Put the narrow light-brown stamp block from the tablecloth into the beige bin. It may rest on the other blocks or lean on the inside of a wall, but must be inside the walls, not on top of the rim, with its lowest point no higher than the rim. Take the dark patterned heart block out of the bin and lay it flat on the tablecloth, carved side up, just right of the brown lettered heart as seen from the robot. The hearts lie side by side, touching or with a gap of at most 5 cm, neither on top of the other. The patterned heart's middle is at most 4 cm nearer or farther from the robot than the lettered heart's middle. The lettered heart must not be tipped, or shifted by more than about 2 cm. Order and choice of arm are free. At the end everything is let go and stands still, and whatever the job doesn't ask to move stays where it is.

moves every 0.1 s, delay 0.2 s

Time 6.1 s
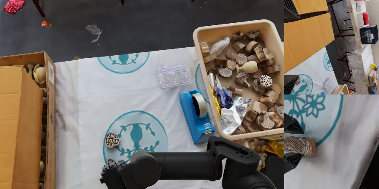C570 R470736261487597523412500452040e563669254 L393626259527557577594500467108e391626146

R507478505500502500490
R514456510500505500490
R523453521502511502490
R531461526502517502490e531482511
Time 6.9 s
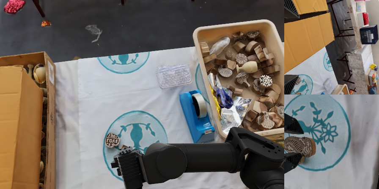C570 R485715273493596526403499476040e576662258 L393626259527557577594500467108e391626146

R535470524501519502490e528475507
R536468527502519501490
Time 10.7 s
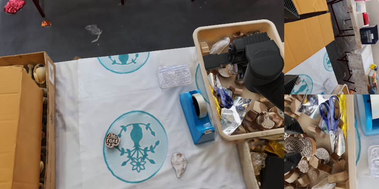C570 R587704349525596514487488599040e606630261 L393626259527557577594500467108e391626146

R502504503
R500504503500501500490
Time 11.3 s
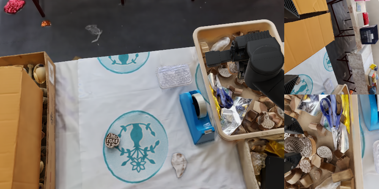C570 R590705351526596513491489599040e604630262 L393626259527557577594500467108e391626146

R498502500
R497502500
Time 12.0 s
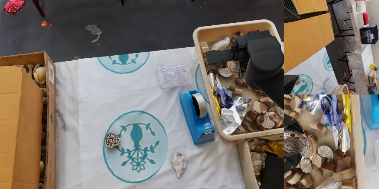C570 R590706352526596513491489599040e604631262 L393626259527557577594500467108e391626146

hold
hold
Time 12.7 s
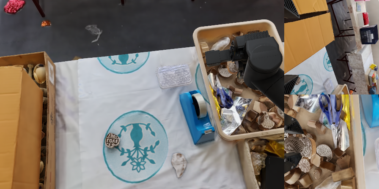C570 R591711353525596514492488599040e601633263 L393626259527557577594500467108e391626146

R504521503
R504520503
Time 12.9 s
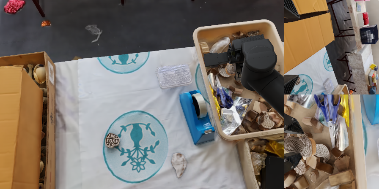C570 R591716354525596514492488599040e600635264 L393626259527557577594500467108e391626146

R502519502
R502515502
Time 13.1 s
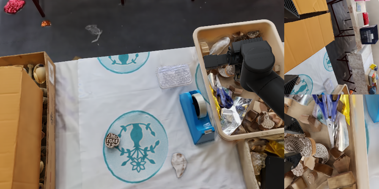C570 R592721355525596514492488599040e598637264 L393626259527557577594500467108e391626146

R502512502
R502510501
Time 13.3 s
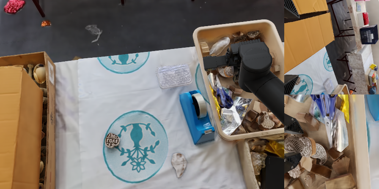C570 R592723356525596514492488599040e596638265 L393626259527557577594500467108e391626146

R501509501
R501508501
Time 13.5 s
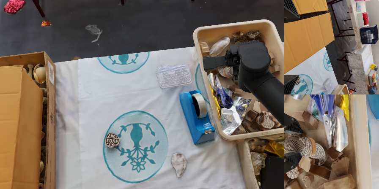C570 R592725356525596514492488599040e595638265 L393626259527557577594500467108e391626146

R501506500500501500490
R501506500
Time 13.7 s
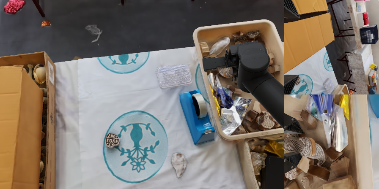C570 R593727357525596514492488599040e594639265 L393626259527557577594500467108e391626146

R501506501
R501505501
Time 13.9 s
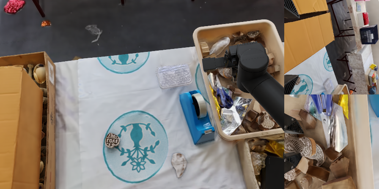C570 R593728357525596514493488599040e593639266 L393626259527557577594500467108e391626146

R501503500
hold
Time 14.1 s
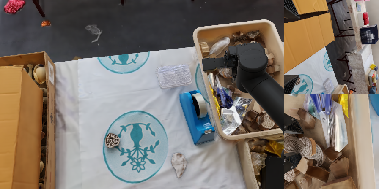C570 R593729357525596514493488599040e592640266 L393626259527557577594500467108e391626146

hold
hold
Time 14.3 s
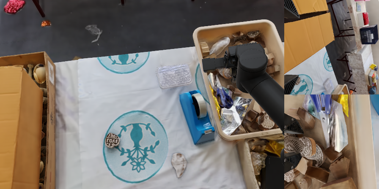C570 R593729357525596514493488599040e592640266 L393626259527557577594500467108e391626146

R500500500500499500515
R500500500500499500515
R501498500500500500512
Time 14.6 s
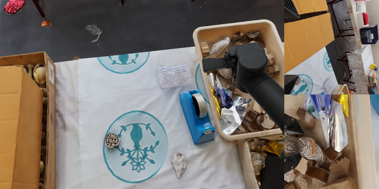C570 R593729357525596514493488599041e592640266 L393626259527557577594500467108e391626146

R501496500500500500505
R495476503502497500500
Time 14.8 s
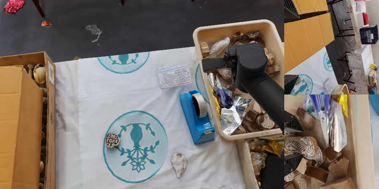C570 R593729357525596514493488599050e592640266 L393626259527557577594500467108e391626146

R489457507503493501500
R481457514506488501500
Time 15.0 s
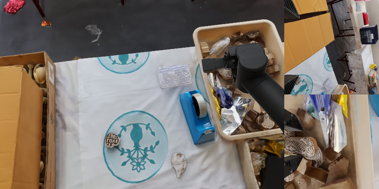C570 R592726356524596514491488599053e594638265 L393626259527557577594500467108e391626146

R475467517507485501500
R471480515506485502500
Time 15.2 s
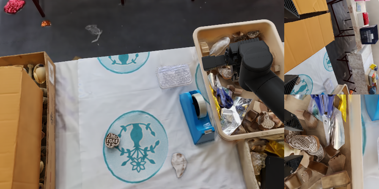C570 R588717359522596520484484597053e598636264 L393626259527557577594500467108e391626146

R474486515506487502500
R482491511504491501500
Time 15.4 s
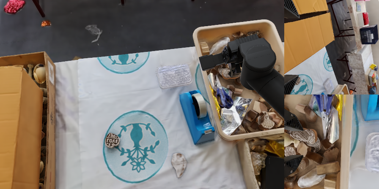C570 R583714361519595524475481595053e599634264 L393626259527557577594500467108e391626146

R485496509503493500500
R485498509503494500500
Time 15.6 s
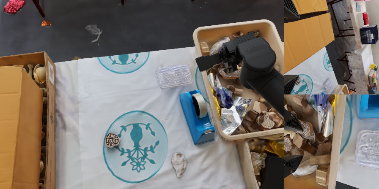C570 R577712363515594529467477591053e599634264 L393626259527557577594500467108e391626146

R486500508502495500500
R490500506502496500500
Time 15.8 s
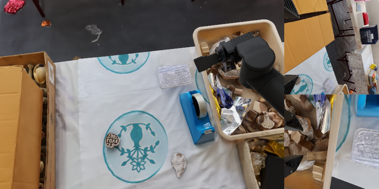C570 R575712365514594531464475590053e599634264 L393626259527557577594500467108e391626146

R492499505502497500500
R493499504501497500500
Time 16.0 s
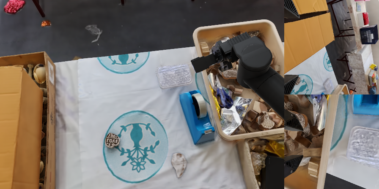C570 R572712366512594533461474588053e598634265 L393626259527557577594500467108e391626146

R493500503
R496500504501498500500
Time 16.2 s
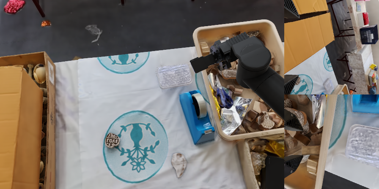C570 R571712367511593534459473587053e597634265 L393626259527557577594500467108e391626146

R495499504
R496499503501498500500
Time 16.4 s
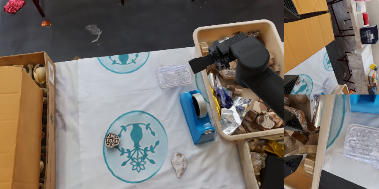C570 R569713367510593535458472586053e597634266 L393626259527557577594500467108e391626146

R495499503
R498499502
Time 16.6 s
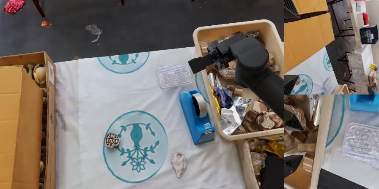C570 R568713367510593535457472586053e596634266 L393626259527557577594500467108e391626146

R499499502
R500498501
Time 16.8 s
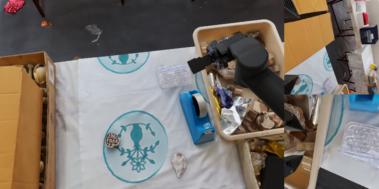C570 R568713368509593535457472586053e596634266 L393626259527557577594500467108e391626146

R500498501
R500498501
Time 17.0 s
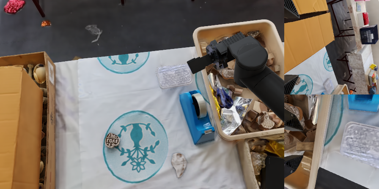C570 R568713368510593535457472586053e596634266 L393626259527557577594500467108e391626146

R501498501
hold
hold
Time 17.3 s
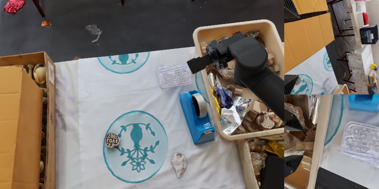C570 R568713368510593536456472585053e596634266 L393626259527557577594500467108e391626146

hold
hold
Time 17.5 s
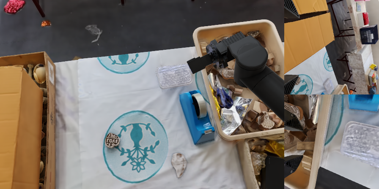C570 R568713368510593536456472585053e596634266 L393626259527557577594500467108e391626146

R501508503501499499481
R502515506501499499481
R501515502499500500485
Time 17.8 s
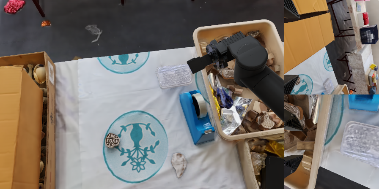C570 R568713369510593537456471585051e596634266 L393626259527557577594500467108e391626146

R500514501499500500494
R500513503
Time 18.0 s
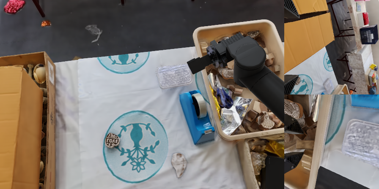C570 R568716370510592537455471585036e594635267 L393626259527557577594500467108e391626146

R500513502
R500511502
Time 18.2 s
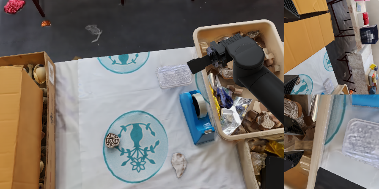C570 R568717371510592537455471585035e593636267 L393626259527557577594500467108e391626146

R500509501
R500509500
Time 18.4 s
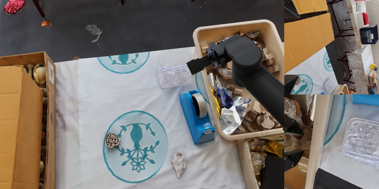C570 R569719371510592537455471585035e591637268 L393626259527557577594500467108e391626146

R500508500
R499508500
